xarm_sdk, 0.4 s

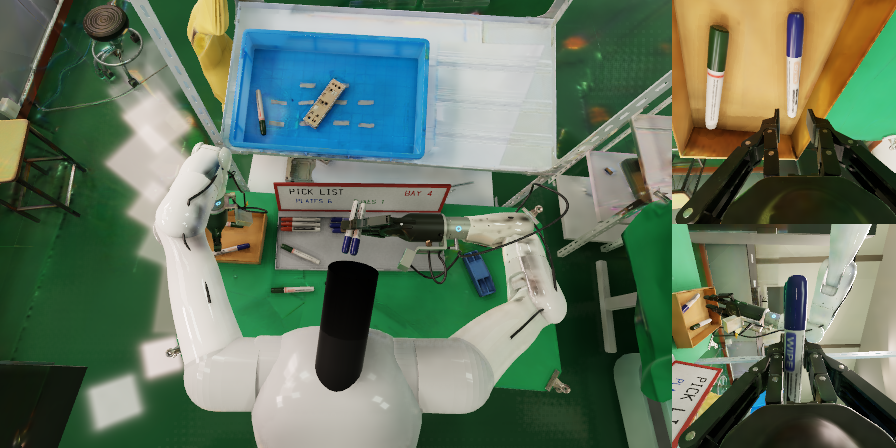R 331 -21 377, 0 100 0, 0 0 100, 17. L 371 392 68, -23 21 -95, -95 -27 17, 32. Camera 32 10 1247, 33 -1 -94, 1 -100 1
right.set_servo_cartesian([331.4, -20.8, 376.7, 89.8, 0.1, -179.9])
right.set_gripper_position(145)
left.set_servo_cartesian([371.1, 391.9, 68.3, 169.9, 15.2, -77.1])
left.set_gripper_position(280)

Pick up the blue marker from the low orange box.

right.set_servo_cartesian([331.2, -20.6, 376.7, 89.8, 0.1, -179.9])
right.set_gripper_position(0)
left.set_servo_cartesian([367.0, 395.1, 57.3, 169.5, 15.2, -77.4])
left.set_gripper_position(269)
